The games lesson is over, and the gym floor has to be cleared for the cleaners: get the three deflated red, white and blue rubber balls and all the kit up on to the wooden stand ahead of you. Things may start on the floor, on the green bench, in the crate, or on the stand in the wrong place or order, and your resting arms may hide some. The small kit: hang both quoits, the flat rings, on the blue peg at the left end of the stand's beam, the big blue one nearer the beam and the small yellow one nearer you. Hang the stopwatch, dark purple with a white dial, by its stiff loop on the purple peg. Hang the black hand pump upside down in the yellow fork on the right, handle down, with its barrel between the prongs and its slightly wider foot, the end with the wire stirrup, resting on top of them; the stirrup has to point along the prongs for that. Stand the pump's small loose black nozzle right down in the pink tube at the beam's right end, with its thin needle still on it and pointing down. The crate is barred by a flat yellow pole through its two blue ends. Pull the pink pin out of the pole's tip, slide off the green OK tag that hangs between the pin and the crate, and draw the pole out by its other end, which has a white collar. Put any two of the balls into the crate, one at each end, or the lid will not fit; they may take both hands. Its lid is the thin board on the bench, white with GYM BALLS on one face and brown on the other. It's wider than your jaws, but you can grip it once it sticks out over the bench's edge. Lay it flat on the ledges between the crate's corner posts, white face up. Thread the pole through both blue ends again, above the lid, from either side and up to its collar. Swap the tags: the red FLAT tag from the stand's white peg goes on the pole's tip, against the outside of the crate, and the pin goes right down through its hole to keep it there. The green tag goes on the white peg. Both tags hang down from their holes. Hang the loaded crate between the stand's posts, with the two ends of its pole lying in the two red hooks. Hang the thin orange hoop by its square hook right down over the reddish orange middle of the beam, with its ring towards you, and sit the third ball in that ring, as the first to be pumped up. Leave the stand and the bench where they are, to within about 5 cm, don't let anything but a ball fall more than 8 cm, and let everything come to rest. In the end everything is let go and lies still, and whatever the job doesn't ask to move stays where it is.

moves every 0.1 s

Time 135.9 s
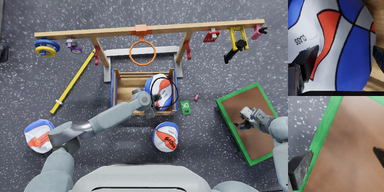C577 R623764283489595529565485575089e618664176 L510792311523594524409530471075e418698246

R541501502498511506500 L498502501e498496506
R540501502498511506500 L498502501
R541501502498512505500 L498502501
R540501502498511506500 L498502501
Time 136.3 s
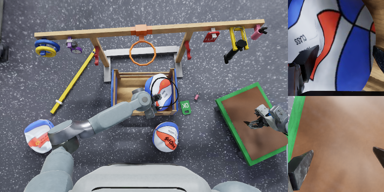C577 R638764284485595528577494564089e620665182 L510792311523594524409530471075e418697247

R539502501498511506500 L498501501
R540503500497511506500
R537503500497511506500
R525501501499507503500
